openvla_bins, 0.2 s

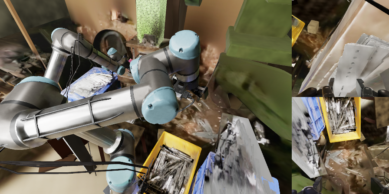R 189 -12 630, 30 39 87, -78 -43 46, 88. L -99 -237 1408, 64 48 60, -15 -69 71, 44. Camera 831, 0 -73 -68

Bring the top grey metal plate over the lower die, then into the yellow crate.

128 128 128 128 128 128 255 129 130 131 128 127 127 183
